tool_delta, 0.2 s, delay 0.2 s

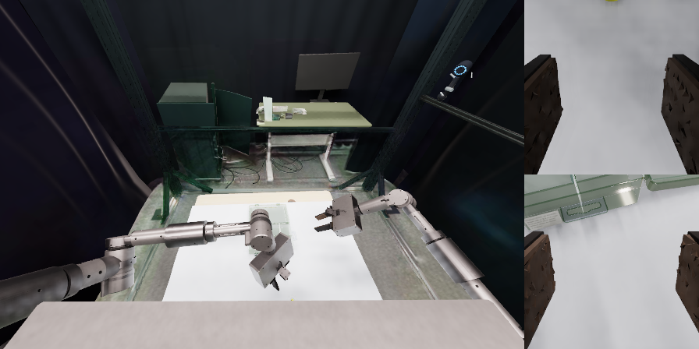R 234 645 424, -65 74 17, 26 0 97, 49. L 60 695 225, 23 95 -22, -70 0 -72, 40. Base. Camera 773, 0 66 75, 100 0 0

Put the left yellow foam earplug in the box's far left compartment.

R510474506511500490495 L555493541498480508497 B500500500
